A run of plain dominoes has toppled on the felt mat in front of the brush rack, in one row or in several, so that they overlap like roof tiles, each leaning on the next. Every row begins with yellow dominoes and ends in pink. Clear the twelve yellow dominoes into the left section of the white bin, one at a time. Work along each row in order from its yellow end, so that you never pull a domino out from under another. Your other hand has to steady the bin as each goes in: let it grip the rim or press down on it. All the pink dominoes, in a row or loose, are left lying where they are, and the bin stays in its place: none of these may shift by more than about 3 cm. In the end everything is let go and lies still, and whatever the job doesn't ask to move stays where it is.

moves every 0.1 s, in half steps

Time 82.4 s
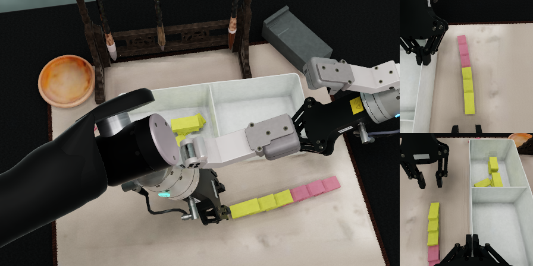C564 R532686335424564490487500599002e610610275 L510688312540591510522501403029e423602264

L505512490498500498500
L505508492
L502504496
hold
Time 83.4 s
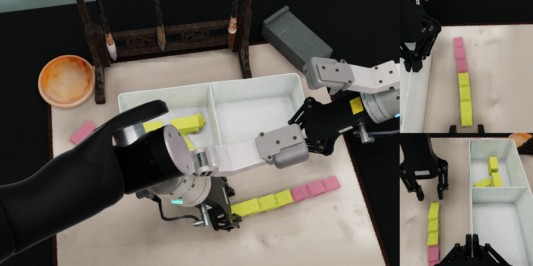C564 R532686335424564490487500599002e610610275 L514694312541591509522500402036e427606265

L510524503
L508520501
L506516501
L506514503
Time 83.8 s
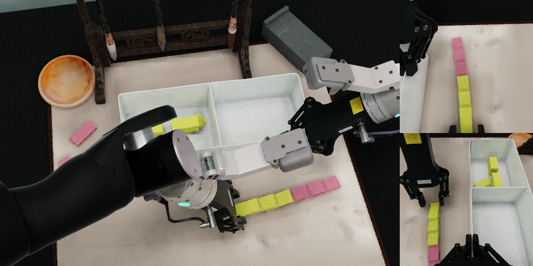C564 R532686335424564490487500599002e610610275 L516697312541591509522500402036e429608265

L506516503
L506516501
L504514500
L502508500
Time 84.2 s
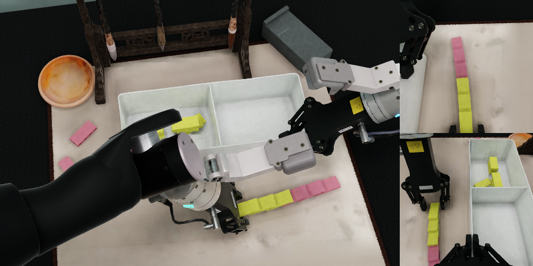C564 R532686335424564490487500599002e610610275 L517700313541591509522500402036e431609266

hold
hold
hold
L498500500500500500473
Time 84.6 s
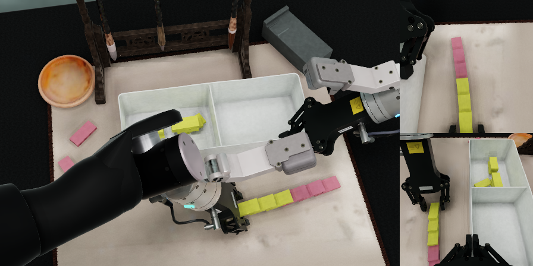C564 R532686335424564490487500599002e610610275 L518700313541591509522500402032e431609266

L498500500500500500473
L498500500500500500483
L498500500500500500491
L500500500500500500491
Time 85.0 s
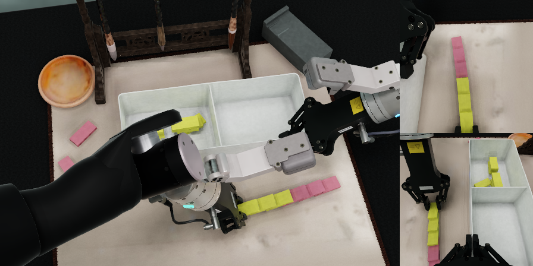C564 R532686335424564490487500599002e610610275 L517700313541591509522500402019e431609266

L500500500500500500491
L500478500
L500456500
L497428510502502504490
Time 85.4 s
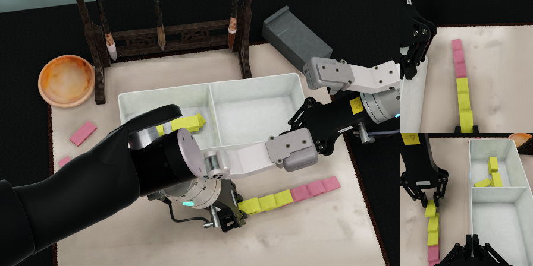C564 R532686335424564490487500599002e610610275 L517697312541591509522500402019e430607266

L492414517505502508490
L480414542509502511490
L467424557507502513490
L458450569507502515490
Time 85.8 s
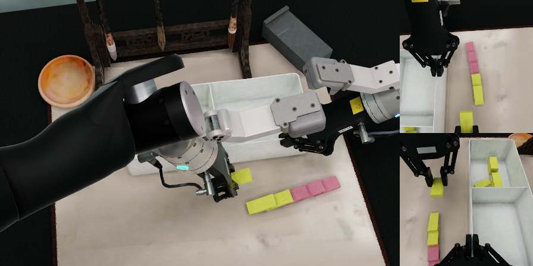C564 R532686335424564490487500599002e610610275 L512680320533594512519505402019e430596269

L458472567507502513490
L461484557505500510490
L463492559505500508490
L462498563505502508490
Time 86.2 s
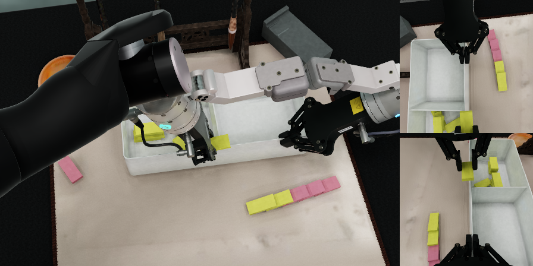C564 R532686335424564490487500599002e610610275 L504678332526595514517510402019e433590271

L461500557505502510490
L463510555505500510490
L465520553505500510490
L468524547503500508490
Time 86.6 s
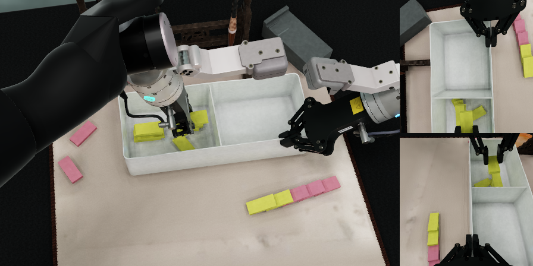C564 R532686335424564490487500599002e610610275 L496680343520596518515515402019e439589273

L482516526
L491522513502500504490
L497528506
L500532504500500504490
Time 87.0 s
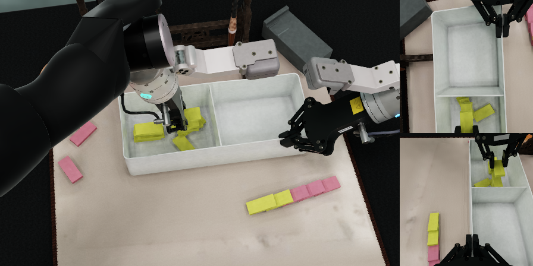C564 R532686335424564490487500599002e610610275 L494685346517597519515516402019e442591273

L497526506
L500520502
L498516502502502502490
L500514504
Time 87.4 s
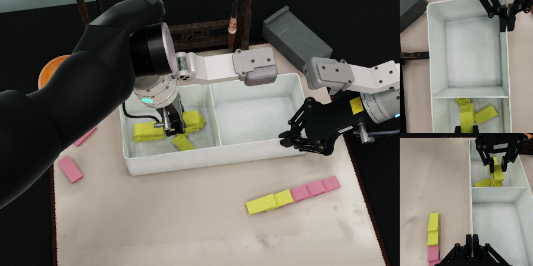C564 R532686335424564490487500599002e610610275 L493689347516597519514517402019e444594274

L502514502
L500516502e504520498
L500512502e502518498
L504506498
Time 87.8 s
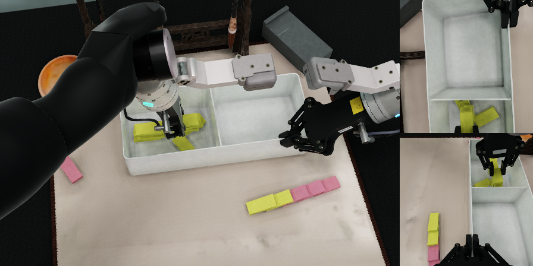C564 R532686335424564490487500599002e610610275 L493691348515597519513517402019e445596273

hold
hold
hold
L502498500500500500514
L502498500500500500510
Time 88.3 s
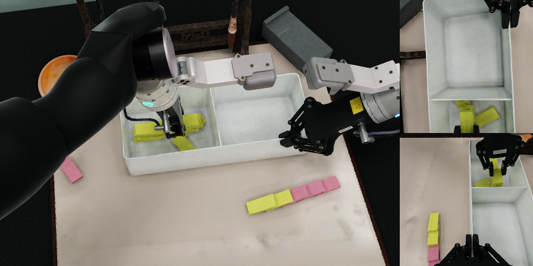C564 R532686335424564490487500599002e610610275 L493691348515597519514517402021e445596273

L502478500500500500507
L500456500
L512436479501498492500
L524430456497496484500
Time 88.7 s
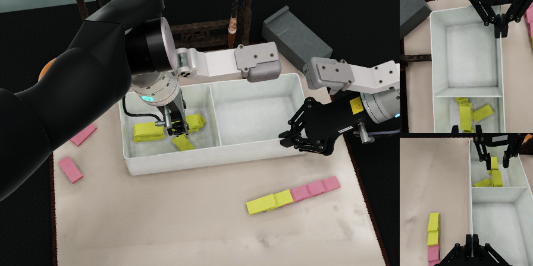C564 R532686335424564490487500599002e610610275 L495683344519596518515516402029e440592273

L531454443496498480500
L533478441498498480500
L530494438497498484500
L532500437495498484500
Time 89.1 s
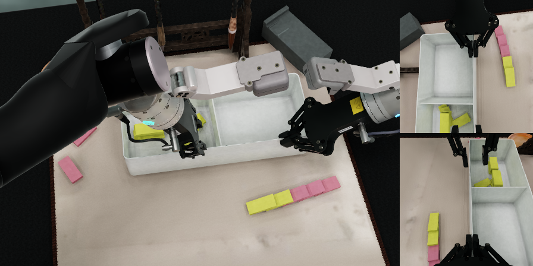C564 R532686335424564490487500599002e610610275 L502678333531593517519512403029e428593268

L534504435496498482500e458542472
L532508439496498482500e462544471
L533516439496496482500
L533520441495496484500
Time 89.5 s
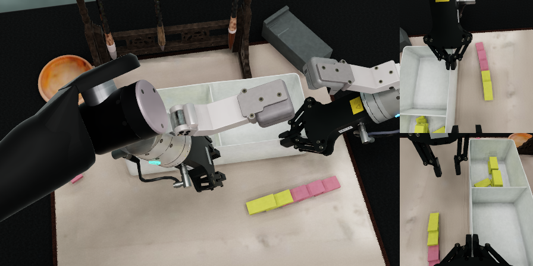C564 R532686335424564490487500599002e610610275 L509679321543589516522507403029e422601263

L531522445495498484500
L519514466497498490500
L514520481497498492500
L513526489499500492500
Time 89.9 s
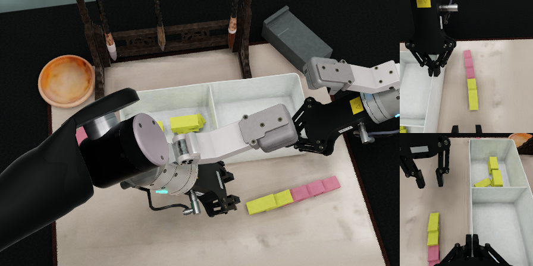C564 R532686335424564490487500599002e610610275 L514683315550585515523504403029e419606260

L509530489497498492500
L507524493497498494500
L505520494
L506514497500498496500
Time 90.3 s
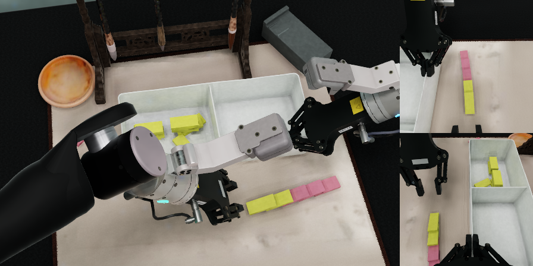C564 R532686335424564490487500599002e610610275 L515687313553584514524501403029e420610259

L507514495500498496500
L505514494498500496500
L506514497498500496500
L502512496
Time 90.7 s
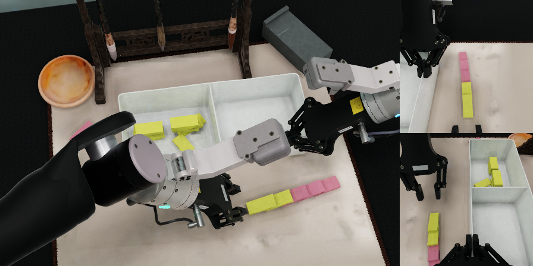C564 R532686335424564490487500599002e610610275 L516690313555582515525500403029e420612258

L502506496
hold
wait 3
L514516503500500500508
L526526506500502500508
